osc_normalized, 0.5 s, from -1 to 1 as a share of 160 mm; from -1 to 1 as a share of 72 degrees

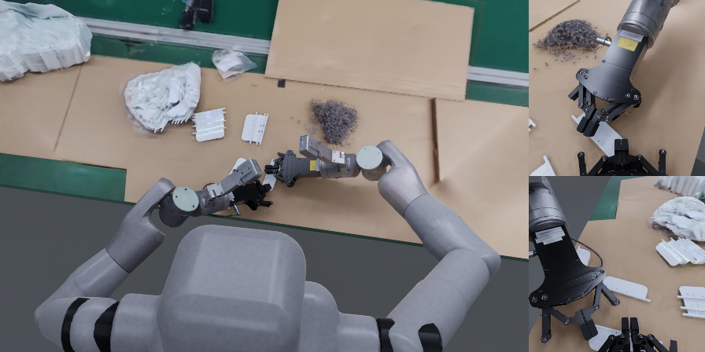R 413 -14 24, 1 94 -34, 100 -1 0, 2. L 365 -8 17, 41 -72 -56, -87 -49 -1, 0. Camera -15 -25 1175, 34 2 -94, 7 -100 0

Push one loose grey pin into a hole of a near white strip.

[0.014, -0.003, -0.044, 0.000, 0.000, 0.000, 1.00, -0.001, 0.003, -0.032, 0.000, 0.000, 0.000, 1.00]
